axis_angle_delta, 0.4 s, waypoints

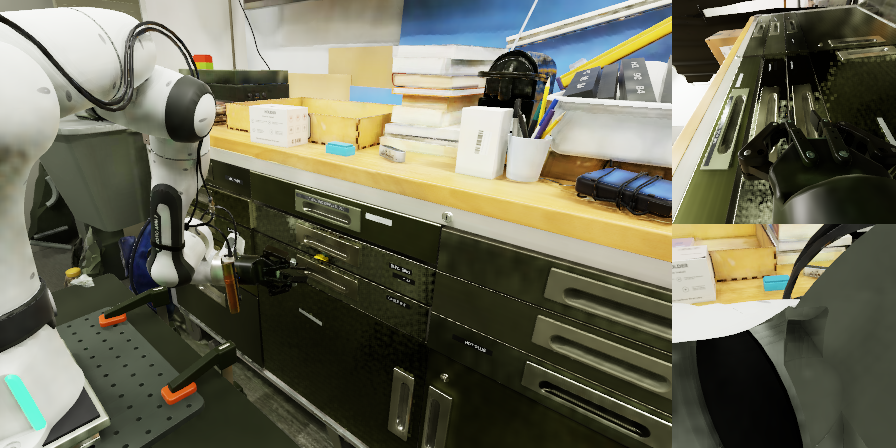R 553 140 66, 57 -82 3, 8 3 -100, 36. Camera 6 -491 535, 67 64 -38, 69 -72 1

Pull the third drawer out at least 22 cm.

position: 5.0 0.3 -0.3; rotation: -0.45 -0.59 -0.67 2.0; gripper: 3.5
